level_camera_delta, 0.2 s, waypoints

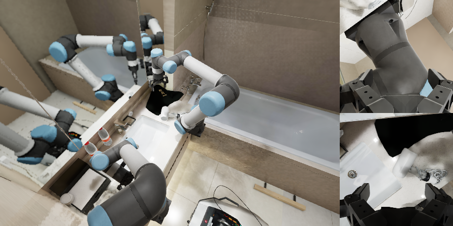R -81 788 940, 0 100 -1, 92 0 38, 85. L -173 946 276, 79 48 -39, 61 -47 64, 85. Camera 1742, 0 75 66, 100 0 0

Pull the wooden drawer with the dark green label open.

R500500500 L509507517504516498500
